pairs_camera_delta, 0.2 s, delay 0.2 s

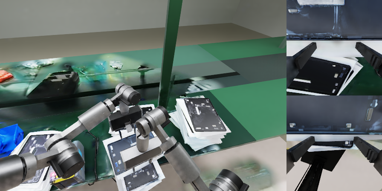R -6 320 620, -1 73 68, 91 -28 32, 75. L -83 212 746, 2 77 64, -91 28 -31, 73. Base. Camera 754, 0 -75 -66

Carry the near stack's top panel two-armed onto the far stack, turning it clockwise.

R: position x=+0 y=+0 z=+0 rotation rx=+0.0 ry=+0.0 rz=-0.1 grip=-1 | L: position x=+0 y=-1 z=+0 grip=+1 | base forward=+18 left=+6 turn_left=-0.6
